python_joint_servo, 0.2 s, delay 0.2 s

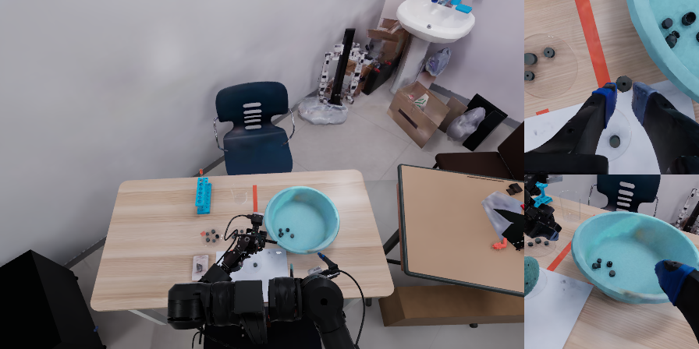R joints -64 20 11 118 5 9 28, 171 -172 225, 95 27 -18, 30 -95 12, 94. L joints -18 -4 43 84 -16 27 62, 315 -17 107, 48 -19 -86, -27 -96 6, 12. Camera -147 -27 1238, 56 -1 -83, -5 -100 -2
right.servo_j([-1.126, 0.351, 0.186, 2.061, 0.088, 0.157, 0.491])
right.gripper.move(0.094)
left.servo_j([-0.310, -0.068, 0.753, 1.458, -0.278, 0.474, 1.077])
left.gripper.move(0.012)

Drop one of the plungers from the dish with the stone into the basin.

left.servo_j([-0.410, 0.071, 0.908, 1.245, -0.294, 0.198, 0.865])
left.gripper.move(0.000)
